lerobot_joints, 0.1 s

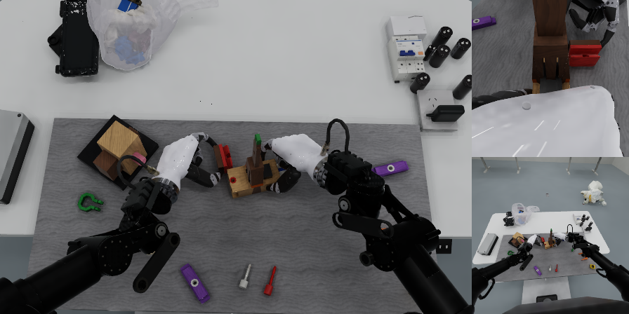R joints 39 -9 48 59 -112 28 -6, 466 -49 67, -20 74 -65, 97 25 -1, 49, tips -57 106 187, -62 177 204, -63 120 151, -83 124 141, -103 129 132. L joints -45 4 -12 -53 65 27 16, 499 49 63, 22 -84 -50, 97 26 0, 49, tips 36 105 188, 38 188 198, 43 127 147, 64 131 139, 85 135 132. Camera 150 3 977, 36 1 -93, 2 -100 0
{"right_j1.pos": 39.1, "right_j2.pos": -9.1, "right_j3.pos": 48.3, "right_j4.pos": 58.8, "right_j5.pos": -111.7, "right_j6.pos": 27.6, "right_j7.pos": -6.3, "right_grip.pos": 54, "right_thumb_x.pos": -57.0, "right_thumb_y.pos": 106.0, "right_thumb_z.pos": 187.3, "right_index_x.pos": -61.6, "right_index_y.pos": 176.8, "right_index_z.pos": 203.8, "right_middle_x.pos": -63.2, "right_middle_y.pos": 119.8, "right_middle_z.pos": 150.7, "right_ring_x.pos": -83.2, "right_ring_y.pos": 124.3, "right_ring_z.pos": 140.7, "right_little_x.pos": -103.4, "right_little_y.pos": 129.4, "right_little_z.pos": 131.8, "left_j1.pos": -44.8, "left_j2.pos": 3.9, "left_j3.pos": -11.6, "left_j4.pos": -52.9, "left_j5.pos": 64.6, "left_j6.pos": 27.1, "left_j7.pos": 15.9, "left_grip.pos": 54, "left_thumb_x.pos": 36.4, "left_thumb_y.pos": 105.1, "left_thumb_z.pos": 187.5, "left_index_x.pos": 37.8, "left_index_y.pos": 188.3, "left_index_z.pos": 197.8, "left_middle_x.pos": 43.0, "left_middle_y.pos": 126.7, "left_middle_z.pos": 146.7, "left_ring_x.pos": 64.4, "left_ring_y.pos": 131.4, "left_ring_z.pos": 139.5, "left_little_x.pos": 85.5, "left_little_y.pos": 135.1, "left_little_z.pos": 132.4}

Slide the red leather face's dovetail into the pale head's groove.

{"right_j1.pos": 39.1, "right_j2.pos": -9.1, "right_j3.pos": 48.3, "right_j4.pos": 58.8, "right_j5.pos": -111.7, "right_j6.pos": 27.6, "right_j7.pos": -6.3, "right_grip.pos": 0, "right_thumb_x.pos": -57.1, "right_thumb_y.pos": 106.0, "right_thumb_z.pos": 187.3, "right_index_x.pos": -61.7, "right_index_y.pos": 176.7, "right_index_z.pos": 203.8, "right_middle_x.pos": -63.1, "right_middle_y.pos": 119.8, "right_middle_z.pos": 150.6, "right_ring_x.pos": -83.2, "right_ring_y.pos": 124.3, "right_ring_z.pos": 140.7, "right_little_x.pos": -103.4, "right_little_y.pos": 129.4, "right_little_z.pos": 131.8, "left_j1.pos": -44.5, "left_j2.pos": 4.4, "left_j3.pos": -11.3, "left_j4.pos": -54.1, "left_j5.pos": 64.9, "left_j6.pos": 27.8, "left_j7.pos": 16.5, "left_grip.pos": 0, "left_thumb_x.pos": 36.4, "left_thumb_y.pos": 105.1, "left_thumb_z.pos": 187.5, "left_index_x.pos": 37.8, "left_index_y.pos": 188.0, "left_index_z.pos": 197.9, "left_middle_x.pos": 43.0, "left_middle_y.pos": 126.7, "left_middle_z.pos": 146.6, "left_ring_x.pos": 64.4, "left_ring_y.pos": 131.4, "left_ring_z.pos": 139.5, "left_little_x.pos": 85.5, "left_little_y.pos": 135.1, "left_little_z.pos": 132.4}
